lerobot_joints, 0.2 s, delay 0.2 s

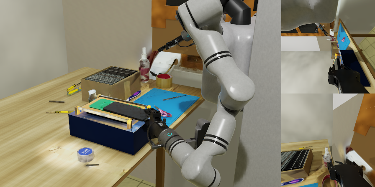R joints 29 120 -70 -108 -162 -77 175, 523 -214 178, 82 15 -56, 18 -98 -1, 64. L joints 46 -111 63 43 49 114 47, 95 315 119, 93 -37 0, 0 0 -100, 33. Camera -544 946 555, 68 -63 -37, -68 -73 0
{"right_j1.pos": 29.3, "right_j2.pos": 120.1, "right_j3.pos": -69.7, "right_j4.pos": -107.8, "right_j5.pos": -161.6, "right_j6.pos": -76.9, "right_j7.pos": 175.1, "right_grip.pos": 100, "left_j1.pos": 46.3, "left_j2.pos": -111.1, "left_j3.pos": 63.2, "left_j4.pos": 42.9, "left_j5.pos": 49.1, "left_j6.pos": 113.9, "left_j7.pos": 47.3, "left_grip.pos": 51}

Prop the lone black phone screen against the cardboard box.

{"right_j1.pos": 29.3, "right_j2.pos": 120.1, "right_j3.pos": -69.7, "right_j4.pos": -107.8, "right_j5.pos": -161.6, "right_j6.pos": -76.9, "right_j7.pos": 175.1, "right_grip.pos": 100, "left_j1.pos": 47.0, "left_j2.pos": -110.1, "left_j3.pos": 68.8, "left_j4.pos": 46.6, "left_j5.pos": 44.0, "left_j6.pos": 109.1, "left_j7.pos": 46.8, "left_grip.pos": 50}
